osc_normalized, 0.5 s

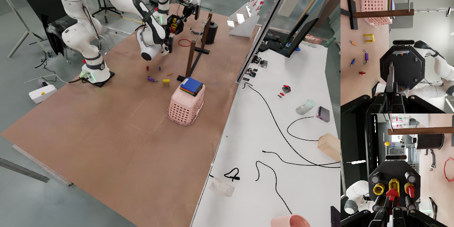R 372 -94 292, -2 100 3, 0 3 -100, 8. L 368 143 289, 3 -99 -10, 0 -10 99, 6. Camera 861 -1149 871, -22 54 -81, 89 44 6

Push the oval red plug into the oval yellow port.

[0.004, 0.228, 0.008, 0.021, -0.019, -0.016, 1.00, 0.000, 0.000, 0.000, 0.000, 0.000, 0.000, 1.00]
